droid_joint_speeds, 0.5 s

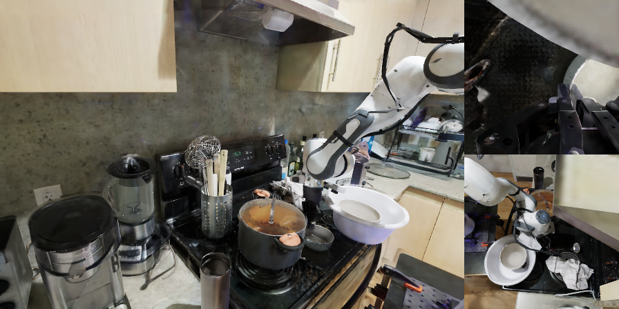R joints -30 24 14 -130 -4 144 -65, 476 -113 40, -13 11 -98, -75 63 17, 4. Camera 206 675 574, 63 -71 -31, -74 -67 3

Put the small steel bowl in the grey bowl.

[-0.03, -0.33, 0.07, -0.01, 0.12, -0.31, -0.04, 1.00]
